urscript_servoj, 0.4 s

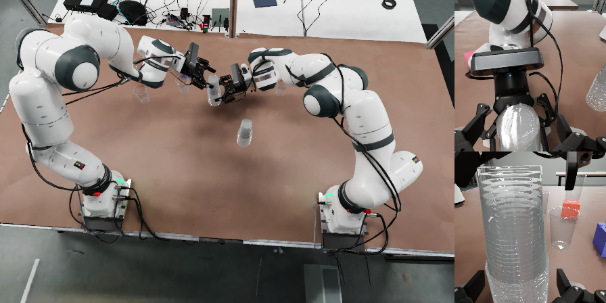R joints 35 55 2 -85 95 123 -137, 504 88 67, -18 92 -34, 98 19 -1, 89. L joints -24 21 -7 -119 -86 134 131, 501 79 178, -2 -85 -53, -100 2 0, 90. Camera -266 -20 1124, 39 1 -92, 7 -100 1
servoj([0.6114, 0.9547, 0.0397, -1.4847, 1.6547, 2.1518, -2.3939]) # right
rq_move(1) # right
servoj([-0.4197, 0.3749, -0.1146, -2.0759, -1.5005, 2.3377, 2.2800]) # left
rq_move(1) # left

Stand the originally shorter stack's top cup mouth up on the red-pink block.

servoj([0.6164, 0.9501, 0.0342, -1.4868, 1.6440, 2.1529, -2.3912]) # right
rq_move(67) # right
servoj([-0.4184, 0.3826, -0.1135, -2.0668, -1.4949, 2.3329, 2.2707]) # left
rq_move(105) # left
